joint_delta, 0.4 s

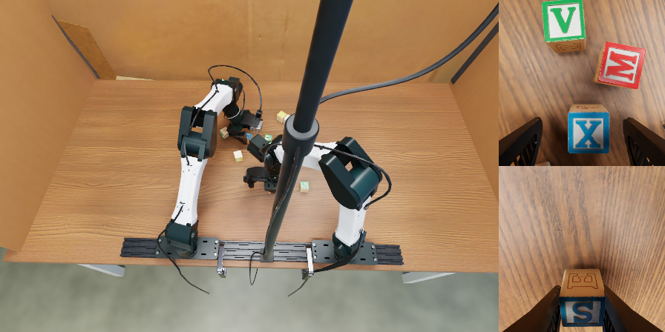R joints 46 105 65 -51 0 -45, 220 -28 32, -1 -2 -100, 100 1 -1, 29. L joints -13 142 120 -69 24 94, 444 72 29, -12 -40 -91, -96 30 -1, 66. Camera -196 30 930, 49 3 -87, 3 -100 -1

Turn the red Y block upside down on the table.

R500514482528502503471 L498509502496501493499
